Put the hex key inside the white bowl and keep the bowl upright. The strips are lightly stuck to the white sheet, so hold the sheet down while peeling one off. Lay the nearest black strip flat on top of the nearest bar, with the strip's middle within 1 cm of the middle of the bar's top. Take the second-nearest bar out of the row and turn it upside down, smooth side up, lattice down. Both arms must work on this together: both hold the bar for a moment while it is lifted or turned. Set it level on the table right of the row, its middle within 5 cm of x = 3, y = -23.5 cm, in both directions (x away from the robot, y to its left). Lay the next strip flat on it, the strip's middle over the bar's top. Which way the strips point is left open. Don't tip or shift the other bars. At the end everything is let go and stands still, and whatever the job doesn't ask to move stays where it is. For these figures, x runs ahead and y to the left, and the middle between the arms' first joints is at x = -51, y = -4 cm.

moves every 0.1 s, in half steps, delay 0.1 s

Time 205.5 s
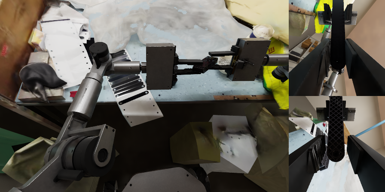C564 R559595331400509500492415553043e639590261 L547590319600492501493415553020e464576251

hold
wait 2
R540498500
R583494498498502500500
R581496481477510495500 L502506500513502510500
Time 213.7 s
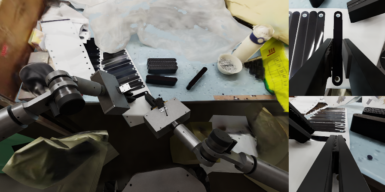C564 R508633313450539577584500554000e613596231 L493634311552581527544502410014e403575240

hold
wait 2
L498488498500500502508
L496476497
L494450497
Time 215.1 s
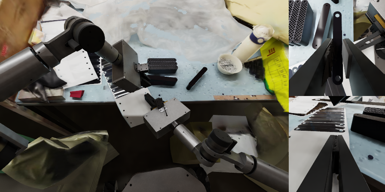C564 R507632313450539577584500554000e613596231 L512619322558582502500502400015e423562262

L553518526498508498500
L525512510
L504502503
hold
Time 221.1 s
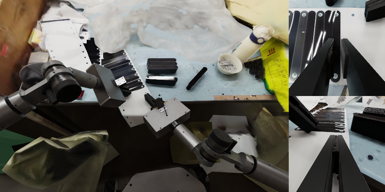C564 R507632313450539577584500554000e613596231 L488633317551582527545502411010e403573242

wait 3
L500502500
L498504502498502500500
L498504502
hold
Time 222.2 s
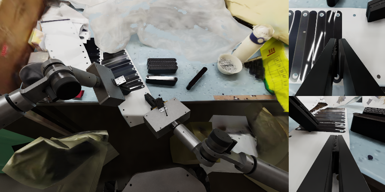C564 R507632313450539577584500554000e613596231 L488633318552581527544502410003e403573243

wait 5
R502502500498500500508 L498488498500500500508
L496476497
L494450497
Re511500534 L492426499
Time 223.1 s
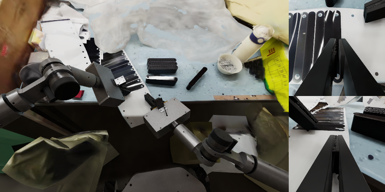C564 R507632312450540577584501554000e614596232 L487629316551582526544500410004e403572244

R507478491e523504538 L531430512500494498500
R514448484 L569442524502488498500
R537464453 L601468530502484498500
R559486424 L622488535502480498500
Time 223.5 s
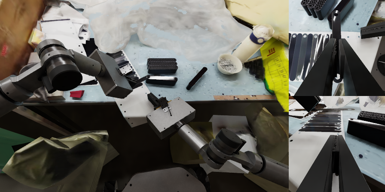C564 R512626307450540577584501554000e619598235 L499617321549581531553500415004e412570250

R552496433e559514484 L628494534502480498500e623514533
R537502453e544508506 L626498534500480498500e630508524
R515498478 L627498532500480498500
R503500494 L626496534502478498500
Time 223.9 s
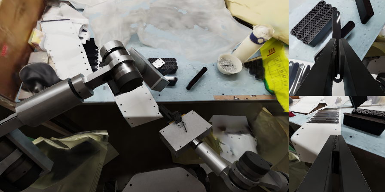C564 R520626297451541577584500554000e628600231 L523617328545581538565500424004e434571256

L628502534502482498500
Re501498524 L627506532502486498500
Re502498531 L598512524500492500500
R496498499 L570516516
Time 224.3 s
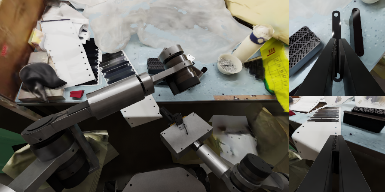C564 R521627296451541577584501554000e629600232 L549619335541580544574500433004e460565259

R500500500 L535508509e538468505
L508500501e505486507
hold
hold
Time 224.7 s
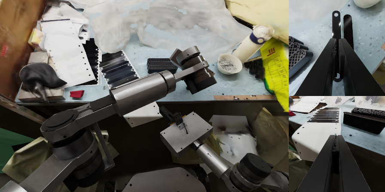C564 R521627297451541577584500554000e629600233 L556621336540580544574500433004e469559259

hold
hold
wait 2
L521500493500504500500
L540502486500506500500
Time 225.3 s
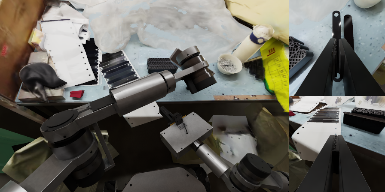C564 R521627296451541577584500554000e629600234 L556621337540580544574501433004e470559259

L530510488
L519516491502502500500
L506512497e503488505
L500508500e496484512
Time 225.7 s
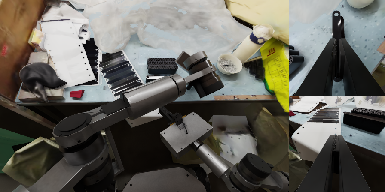C564 R521627296451541577584500554000e629600234 L562624334542580543572500431004e474558257

L498504502500502502514
L498500502500500502511
hold
hold
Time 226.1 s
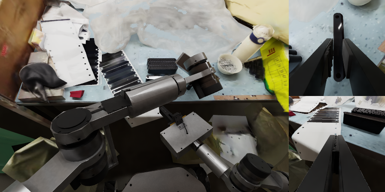C564 R521627296451541577584500554000e629600234 L562624334541580543572501431015e474556259

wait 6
L502484500
L500468500
L489450492500500498506
L476440483500500498506
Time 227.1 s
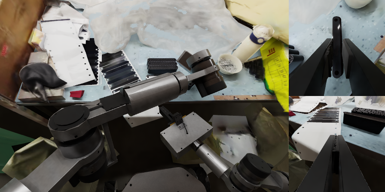C564 R521627296451541577584500554000e629600234 L561617333541580543572500431019e469555261

L455442461500502500519e414496534
L434448450500500500517e399500530
L432452452502500500518
L436456451500502500515
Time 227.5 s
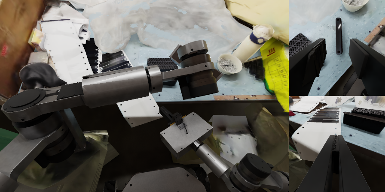C564 R521627296451541577584500554000e629600234 L549605323541580543572501431050e453555266

L451464463500502500510
L467476475500500498507
L484490488
hold
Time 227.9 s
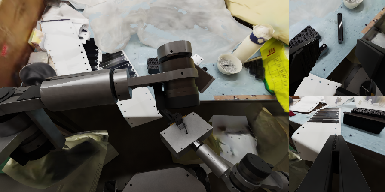C564 R521627296451541577584500554000e629600234 L542600317542580543571500430060e444556267

hold
hold
hold
hold
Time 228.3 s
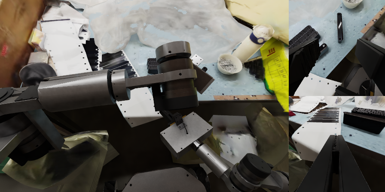C564 R521627296451541577584500554000e629600234 L542600317542580543571500430060e443557267

hold
hold
hold
hold
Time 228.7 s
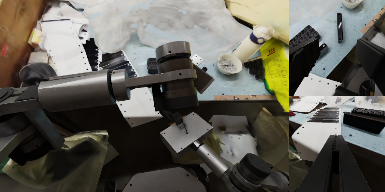C564 R521627296451541577584500554000e629600234 L542600317542580543571500430060e443557267

hold
hold
hold
hold
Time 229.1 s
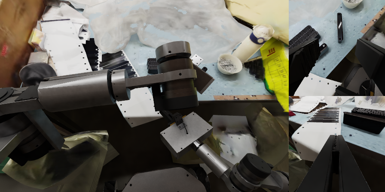C564 R521627296451541577584500554000e629600234 L542600317542580543571500430060e443557267

done
